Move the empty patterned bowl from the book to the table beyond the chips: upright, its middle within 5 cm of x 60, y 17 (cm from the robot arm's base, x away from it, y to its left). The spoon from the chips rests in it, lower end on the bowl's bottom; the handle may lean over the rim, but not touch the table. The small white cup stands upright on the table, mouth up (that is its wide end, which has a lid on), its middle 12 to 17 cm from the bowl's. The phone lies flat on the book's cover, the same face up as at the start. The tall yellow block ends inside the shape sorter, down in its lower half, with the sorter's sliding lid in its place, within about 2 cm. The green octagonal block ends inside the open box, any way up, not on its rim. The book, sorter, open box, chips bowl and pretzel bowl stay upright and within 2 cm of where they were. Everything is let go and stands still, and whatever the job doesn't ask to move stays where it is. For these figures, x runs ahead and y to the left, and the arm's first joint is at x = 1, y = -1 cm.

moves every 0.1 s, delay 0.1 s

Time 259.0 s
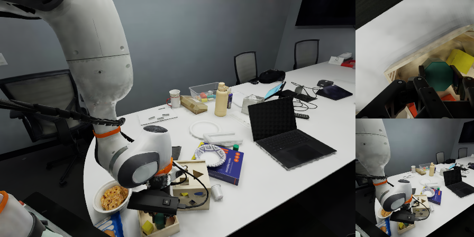C531 R479650322494597478401498516037e445482323

R509513504501503497490
R509512504502503497490
R509509503502503497490
R508506503502503497490
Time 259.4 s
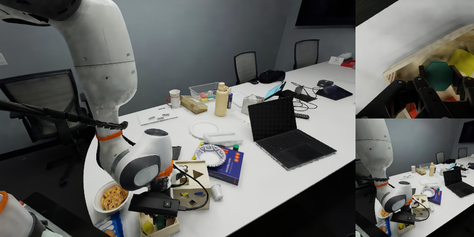C531 R479653323494597478401498516037e447485324

R508504503501503497490
R508502504501503497490
R508502504501502497490
R507502504501502498490
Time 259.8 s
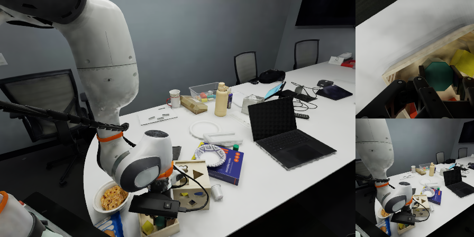C531 R479654323495597478401498517037e448485325

R506502503501502498490
R504502501
R502501500
hold
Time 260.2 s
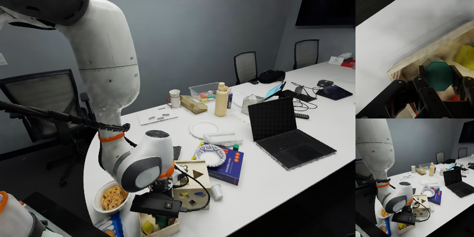C531 R481654323496598479402500518037e448486325

hold
hold
hold
R500499500500500500514
R500499500500500500511
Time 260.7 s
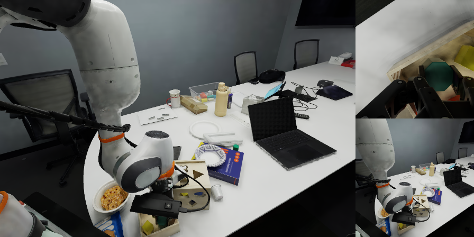C531 R481654323496598479402500518037e449486325

R500499500500500500511
R500499500500500500505
hold
hold
